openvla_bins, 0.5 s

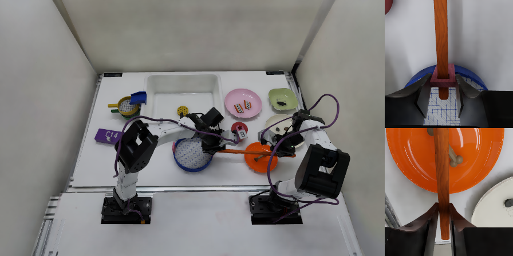R 383 113 973, -31 47 83, 8 -85 52, 14. L 96 97 989, 53 48 70, -9 85 -52, 32. Camera 959, 0 -52 -85

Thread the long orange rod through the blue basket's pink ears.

128 127 128 128 128 129 0 127 129 129 127 127 128 81
